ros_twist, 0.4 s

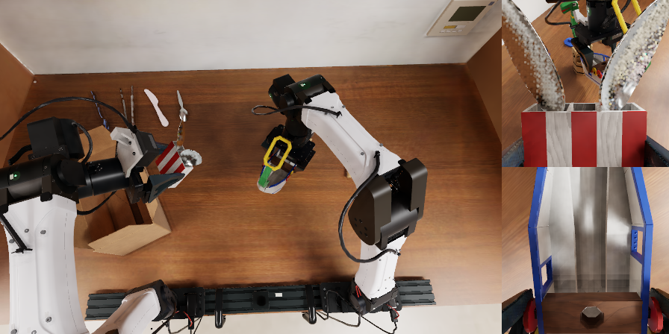R 340 -68 130, -18 12 -98, -59 -81 1, 76. L 273 178 304, 38 -79 -48, -90 -44 2, 66. Camera 67 31 793, 36 -2 -93, -3 -100 0

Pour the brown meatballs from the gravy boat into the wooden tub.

right_twist: {linear: {x: 0.007, y: -0.004, z: 0.008}, angular: {x: 0.06, y: 0.06, z: -0.01}}
right_gripper: {position: 0.034}
left_twist: {linear: {x: 0.000, y: 0.000, z: 0.000}, angular: {x: 0.00, y: 0.00, z: 0.00}}
left_gripper: {position: 0.060}
